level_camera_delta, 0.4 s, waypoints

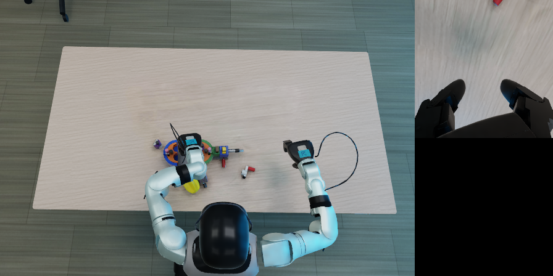R 330 1053 251, -1 100 1, -41 -1 91, 48, tips -13 53 128, -13 109 126, -47 42 56. L -39 1086 274, 4 97 -24, 1 24 97, 0, tips 8 77 122, 8 84 125, 46 40 54. Camera 1200, 1 95 30, 100 -1 0

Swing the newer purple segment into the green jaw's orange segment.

R500500500500500500506i500499500m500500500 L490520502482465486500
